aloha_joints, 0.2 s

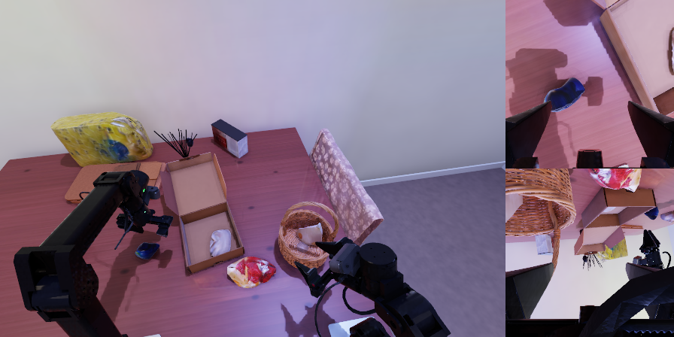R joints 17 27 36 -38 -23 0, 184 -177 204, 66 61 -44, -61 78 17, 88. L joints -3 105 89 -75 5 14, 331 282 121, -2 -7 -100, -27 -96 7, 87. Camera -68 -28 801, 69 -3 -72, -7 -100 -3
[-0.048, 1.839, 1.550, -1.313, 0.083, 0.247, 0.99, 0.302, 0.474, 0.625, -0.656, -0.393, -0.005, 1.00]

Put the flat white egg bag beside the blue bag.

[-0.131, 1.838, 1.557, -1.303, 0.087, 0.102, 1.00, 0.302, 0.474, 0.625, -0.656, -0.393, -0.005, 1.00]
